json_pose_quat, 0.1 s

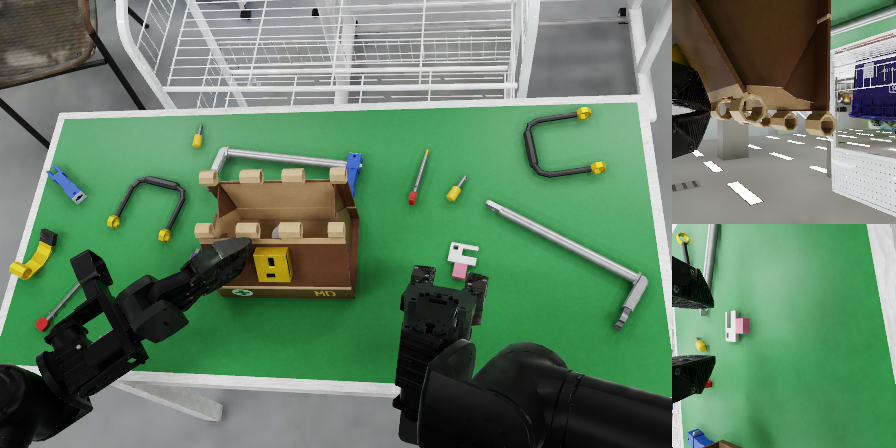R 441 -192 114, 65 -9 -76, 14 99 0, 40. L 446 73 183, 65 -76 0, -1 -1 100, 0. Camera 157 -198 915, 40 19 -90, 10 -98 -16
{"right": {"position": [0.441, -0.192, 0.114], "rotation": [0.348, 0.065, 0.935, -0.024], "gripper": 0.040}, "left": {"position": [0.446, 0.073, 0.183], "rotation": [0.664, 0.664, 0.238, 0.249], "gripper": 0.000}}

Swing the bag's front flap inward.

{"right": {"position": [0.443, -0.199, 0.109], "rotation": [0.352, 0.072, 0.933, -0.027], "gripper": 0.041}, "left": {"position": [0.448, 0.075, 0.183], "rotation": [0.662, 0.664, 0.240, 0.252]}}
